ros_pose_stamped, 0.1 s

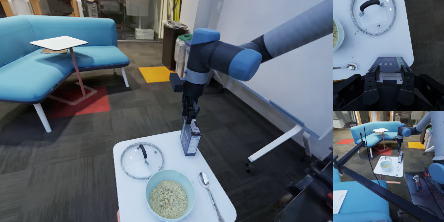R 579 278 172, 0 0 -100, 92 -40 0, 45. Camera 228 639 543, 65 -49 -59, -53 -84 11
pose: {position: {x: 0.5792, y: 0.2777, z: 0.1724}, orientation: {x: 0.836, y: 0.548, z: 0.002, w: 0.001}}
gripper: {position: 0.0445}

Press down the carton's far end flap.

pose: {position: {x: 0.5738, y: 0.2664, z: 0.1615}, orientation: {x: 0.836, y: 0.549, z: 0.000, w: 0.000}}
gripper: {position: 0.0447}
